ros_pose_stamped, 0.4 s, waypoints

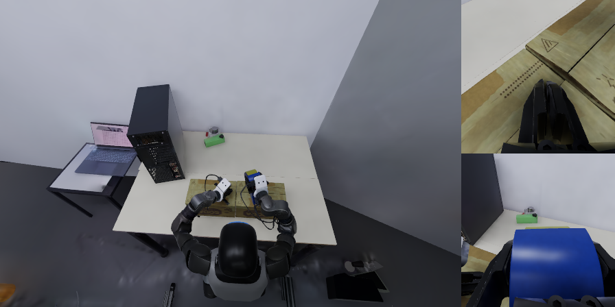R 358 -60 305, 94 32 -13, 33 -94 5, 58. L 352 44 166, 58 -59 -57, -72 -70 -1, 3. Camera -127 14 1055, 64 4 -77, 5 -100 -1
right_pose: {position: {x: 0.3584, y: -0.0604, z: 0.3052}, orientation: {x: -0.740, y: -0.142, z: -0.652, w: 0.092}}
right_gripper: {position: 0.0583}
left_pose: {position: {x: 0.3517, y: 0.0444, z: 0.1664}, orientation: {x: 0.814, y: -0.348, z: 0.431, w: 0.177}}
left_gripper: {position: 0.0034}

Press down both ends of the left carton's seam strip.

right_pose: {position: {x: 0.3584, y: -0.0604, z: 0.3052}, orientation: {x: -0.739, y: -0.142, z: -0.652, w: 0.092}}
right_gripper: {position: 0.0298}
left_pose: {position: {x: 0.3505, y: 0.0391, z: 0.1820}, orientation: {x: 0.834, y: -0.361, z: 0.379, w: 0.173}}
left_gripper: {position: 0.0030}
